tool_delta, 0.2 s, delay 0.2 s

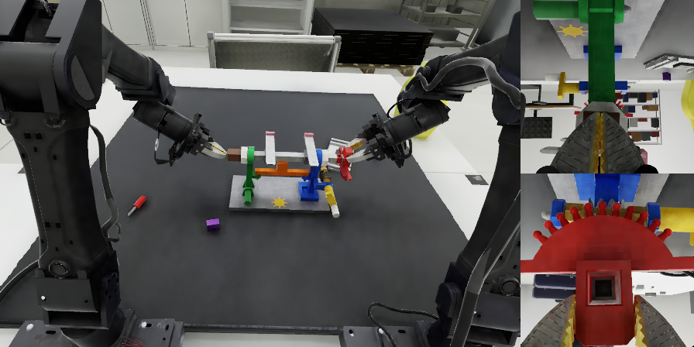R 224 375 513, -78 62 4, -1 4 -100, 28. L -78 389 518, 82 57 -1, 1 0 100, 0. Camera 522, 2 65 76, 100 -4 0

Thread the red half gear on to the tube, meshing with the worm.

R496500506500500500472 L500500500
